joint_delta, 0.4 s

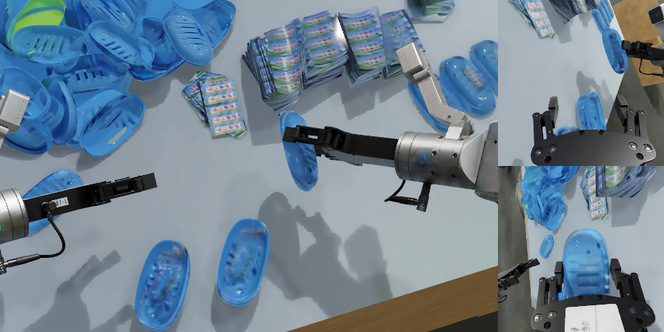R joints 13 51 -30 -107 119 24 -23, 475 -122 110, 60 63 -50, -5 -59 -80, 56. L joints -53 51 71 -76 -94 42 -38, 476 108 121, 19 -90 -39, -45 -43 78, 69. Camera 119 64 816, 44 -13 -89, -28 -96 0

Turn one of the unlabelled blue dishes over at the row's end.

R597482454499488534316460 L424502518548702518407501
